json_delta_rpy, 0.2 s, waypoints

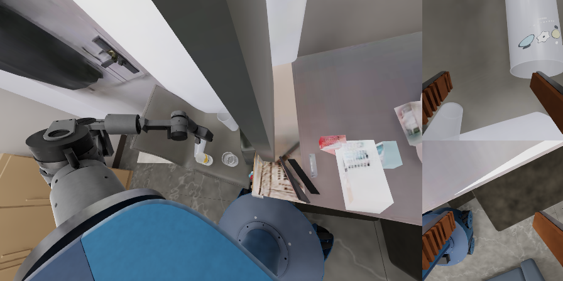R 489 -487 453, 12 0 -99, 0 -100 0, 68. L 353 497 115, -3 13 -99, -14 98 14, 67. Base. Head 42 79. Camera 321 38 790, 4 52 -85, 52 -74 -43

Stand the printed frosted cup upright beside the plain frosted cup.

{"right": {"position": {"x": 0.1, "y": -0.2, "z": 0.2}}, "left": {"position": {"x": -34.4, "y": 22.9, "z": -15.6}, "rotation": {"roll": -0.4, "pitch": 8.3, "yaw": 5.5}, "grip": 1.00}, "base": {"forward": -0.7, "left": 0.0, "turn_left": 0.0}}
